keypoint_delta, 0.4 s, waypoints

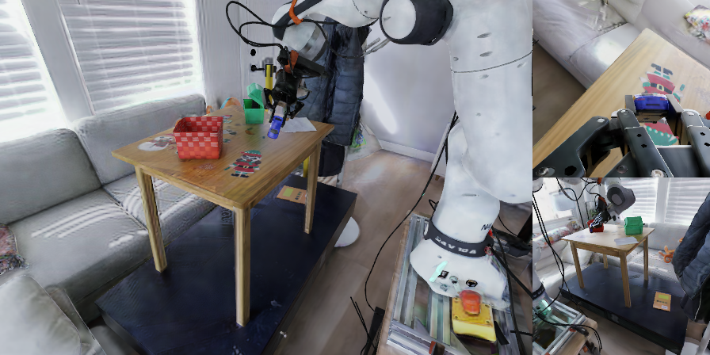R 36 268 766, -22 52 -82, -94 -35 3, 32. Camera 366, 0 52 85, 100 -1 0

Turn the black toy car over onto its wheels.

R511582509439410473499446484
